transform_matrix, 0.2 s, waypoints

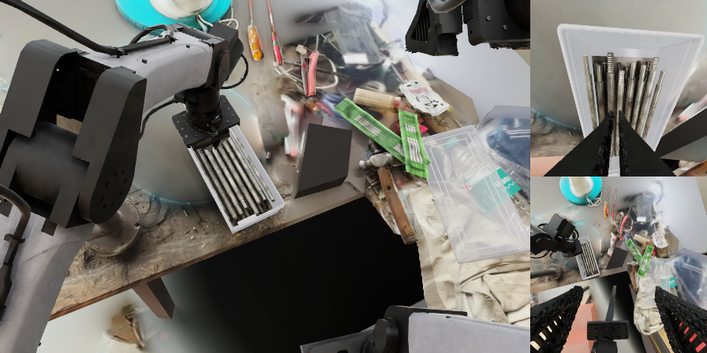R 276 -284 425, 48 -2 -88, -3 -100 1, 94. L 419 -56 52, 3 -9 -100, 31 -94 10, 10. Camera 27 -1 663, 44 -21 -87, -21 -97 13
right matrix: 0.876 -0.030 0.481 0.276 -0.021 -1.000 -0.024 -0.284 0.482 0.011 -0.876 0.425; gripper: 0.094
left matrix: 0.950 0.312 0.034 0.419 0.314 -0.945 -0.093 -0.056 0.003 0.099 -0.995 0.052; gripper: 0.010

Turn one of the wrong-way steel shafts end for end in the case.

left matrix: 0.950 0.310 0.024 0.413 0.311 -0.946 -0.087 -0.052 -0.004 0.091 -0.996 0.046; gripper: 0.009
